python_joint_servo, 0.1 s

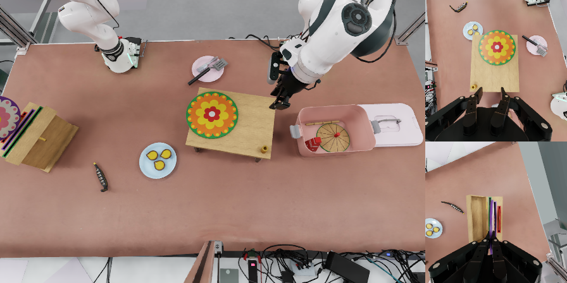R joints 28 11 -63 -94 9 99 -14, 512 -818 407, 0 0 -100, -37 -93 0, 6. L joints -18 -4 -8 -112 -14 110 79, 475 236 382, -5 -24 -97, -98 18 0, 51. Camera 869 35 1046, -34 -2 -94, 0 100 -2
right.servo_j([0.482, 0.185, -1.099, -1.646, 0.161, 1.722, -0.252])
right.gripper.move(0.006)
left.servo_j([-0.309, -0.078, -0.145, -1.951, -0.246, 1.927, 1.376])
left.gripper.move(0.051)

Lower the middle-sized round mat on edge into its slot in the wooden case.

right.servo_j([0.508, 0.148, -1.113, -1.681, 0.110, 1.743, -0.235])
right.gripper.move(0.000)
left.gripper.move(0.050)
